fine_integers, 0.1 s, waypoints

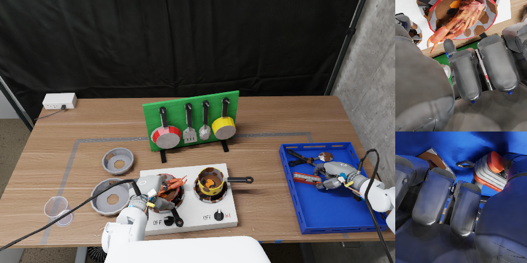R 511 -484 17, 9 25 -96, -96 27 -2, 28, tips -62 -144 232, -59 -182 233, -30 -144 134, -9 -147 130, 10 -154 122. L 388 81 152, 13 -22 -97, 94 34 5, 49, tips -66 139 226, -65 199 226, -30 153 127, -9 155 123, 10 161 115. Camera -88 3 1013, 66 -3 -75, -4 -100 0
51125,-48433,1709,-17549,23161,2107,2791,-6228,-14439,23204,-5915,-18197,23285,-2985,-14439,13381,-899,-14664,13039,1005,-15364,12242,38803,8124,15223,16747,23651,-1547,4925,-6605,13902,22565,-6469,19863,22624,-2999,15330,12738,-907,15503,12349,1024,16076,11535

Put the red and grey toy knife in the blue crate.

51124,-48441,1692,-17659,23092,2027,4190,-6492,-13903,23329,-6093,-18644,23376,-2978,-14425,13398,-900,-14667,13035,1005,-15364,12242,38739,8112,15117,16797,23614,-1546,5197,-6604,13916,22564,-6458,19836,22622,-2999,15330,12737,-904,15498,12357,1024,16076,11535
